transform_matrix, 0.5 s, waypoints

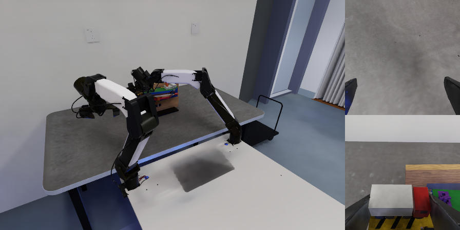R 459 84 237, 88 2 -47, 1 -100 -3, 54. L 249 324 220, 53 -20 -82, -34 -94 1, 88. Camera -577 430 666, 75 -43 -49, -50 -87 0
right matrix: 0.466 0.011 0.885 0.459 -0.023 -0.999 0.025 0.084 0.884 -0.032 -0.466 0.237; gripper: 0.054
left matrix: 0.776 -0.344 0.529 0.249 -0.280 -0.939 -0.200 0.324 0.565 0.007 -0.825 0.220; gripper: 0.088

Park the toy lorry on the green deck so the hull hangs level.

right matrix: 0.473 0.020 0.881 0.456 -0.038 -0.998 0.043 0.086 0.880 -0.054 -0.472 0.229; gripper: 0.013
left matrix: 0.771 -0.343 0.537 0.250 -0.284 -0.939 -0.192 0.325 0.570 -0.005 -0.822 0.222
